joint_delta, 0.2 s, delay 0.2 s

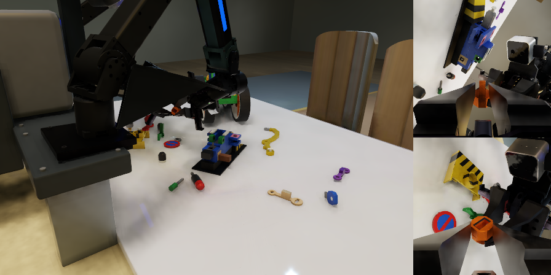R joints 16 135 70 -26 -57 22, 303 -9 126, -25 82 -52, 26 57 78, 24. L joints -14 144 42 75 61 88, 317 9 114, 17 -95 -26, 52 -14 84, 18. Camera -146 -737 383, 56 74 -37, 79 -61 0

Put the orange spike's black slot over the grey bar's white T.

R500499500501501501489 L510489492480521509499
